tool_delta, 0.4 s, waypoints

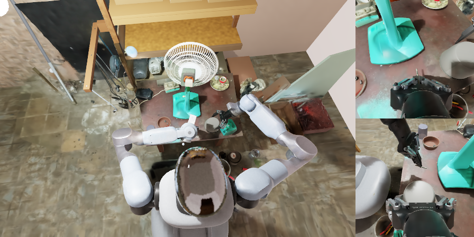R 225 1145 505, -56 82 -7, -14 -1 99, 91. L 87 1180 497, 15 88 46, 95 1 -32, 5. Camera 1243, -2 90 43, 100 2 0

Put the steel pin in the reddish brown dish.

R475484541501500500464 L484388489520491491495
